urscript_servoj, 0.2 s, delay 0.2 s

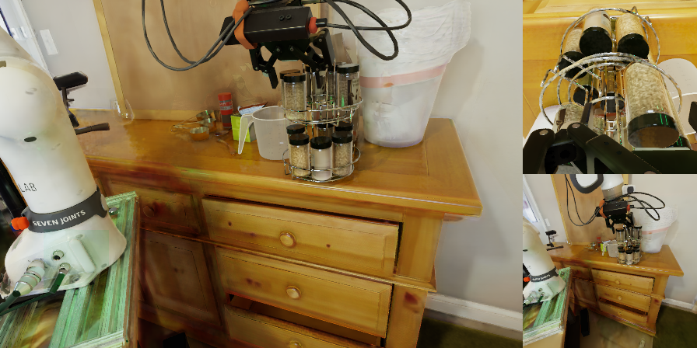R joints 15 -25 -27 -147 13 138 -64, 469 -38 216, 30 29 -91, -71 70 0, 88. Camera 215 -593 341, 25 86 -45, 94 -33 -10
servoj([0.2688, -0.4369, -0.4729, -2.5593, 0.2280, 2.4043, -1.1187])
rq_move(0)

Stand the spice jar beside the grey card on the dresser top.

servoj([0.2928, -0.4717, -0.4892, -2.6079, 0.2779, 2.4596, -1.1376])
rq_move(174)
